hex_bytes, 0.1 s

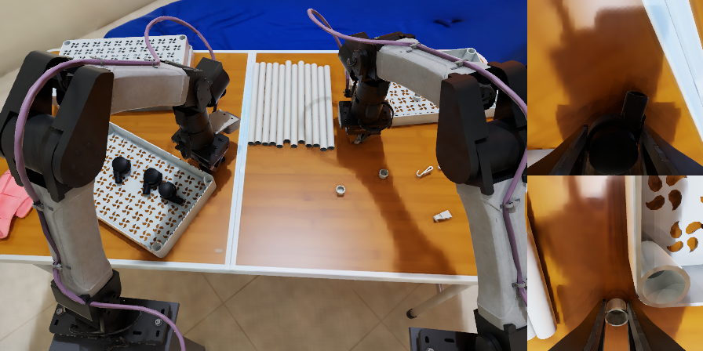R 176 691 486, -1 100 0, 100 1 -2, 17. L -157 682 428, -1 100 0, 83 1 -56, 40. Camera 704, -4 87 50, 100 5 0

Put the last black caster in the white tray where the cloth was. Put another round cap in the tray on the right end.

7F780677E7FF7F5805FFF8008007D7800800800FFF
